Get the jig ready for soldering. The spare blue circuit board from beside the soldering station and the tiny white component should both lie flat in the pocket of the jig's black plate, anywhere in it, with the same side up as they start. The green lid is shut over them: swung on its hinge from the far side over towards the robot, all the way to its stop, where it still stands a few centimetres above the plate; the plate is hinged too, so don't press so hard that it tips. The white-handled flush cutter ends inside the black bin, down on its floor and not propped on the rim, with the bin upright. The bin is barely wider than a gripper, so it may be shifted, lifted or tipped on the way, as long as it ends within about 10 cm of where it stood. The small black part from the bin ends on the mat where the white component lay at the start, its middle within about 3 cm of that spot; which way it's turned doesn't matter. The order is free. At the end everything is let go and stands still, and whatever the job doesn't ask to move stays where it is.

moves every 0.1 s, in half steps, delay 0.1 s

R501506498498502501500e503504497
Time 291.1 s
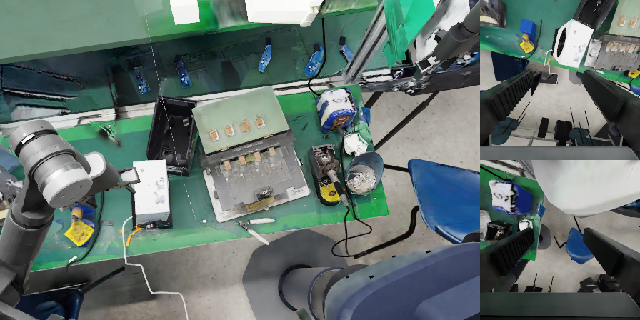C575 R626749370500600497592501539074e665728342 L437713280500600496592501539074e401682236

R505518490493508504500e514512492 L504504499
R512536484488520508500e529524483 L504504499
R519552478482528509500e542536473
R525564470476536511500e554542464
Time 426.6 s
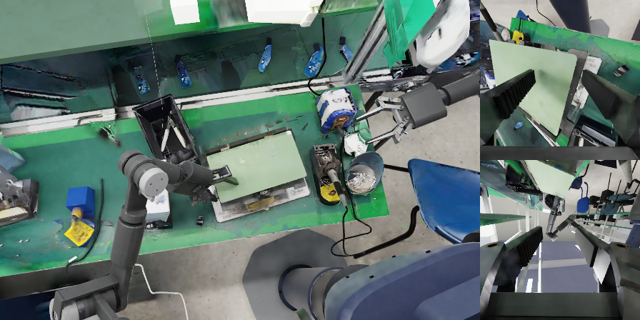C575 R574737325408510462539511408053e710747304 L492777296554584500427547450071e428743228

L478412496
L482410501
L484416503e498468538
L493452504e505484526
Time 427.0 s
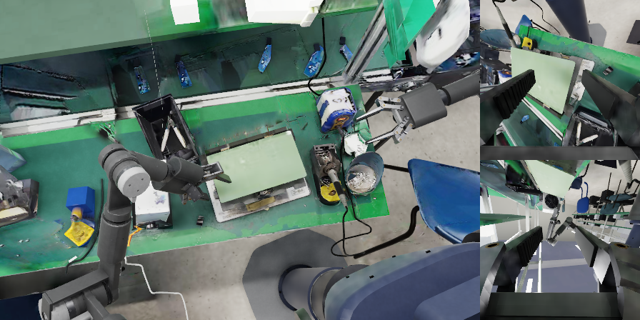C575 R574737325408510462539511408053e710747304 L488760294554584500427547449071e425738232

L501486504
hold
hold
hold
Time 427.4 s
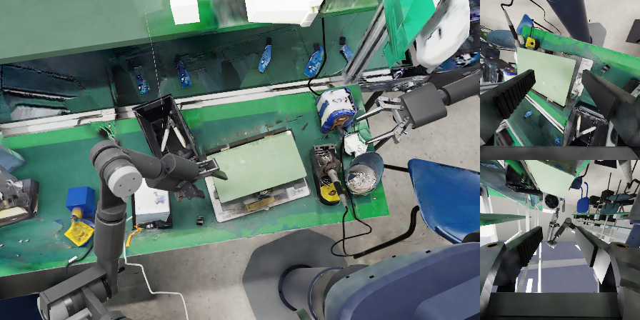C575 R574737325408510462539511408053e710747304 L486756295554584501428547450071e425736235

hold
hold
hold
hold
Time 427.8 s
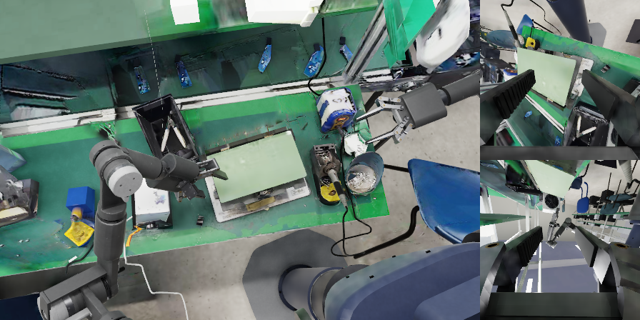C575 R574737325408510462539511408053e710747304 L487756295554584501427547450071e425736235

hold
hold
hold
hold
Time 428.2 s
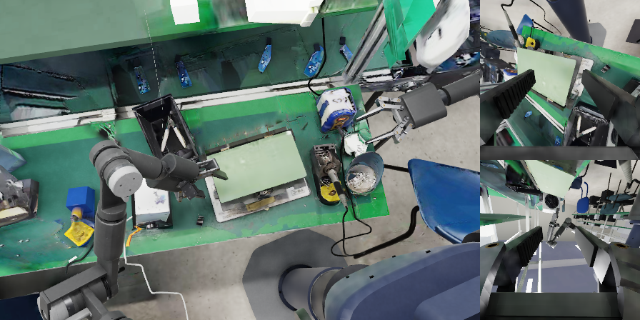C575 R574737325408510462539511408053e710747304 L487756295554584501427547450071e425736235

hold
hold
hold
hold
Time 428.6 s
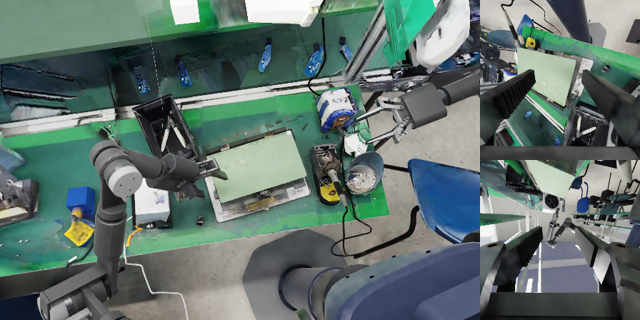C575 R574737325408510462539511408053e710747304 L487756295554584501427547450071e425736235

done
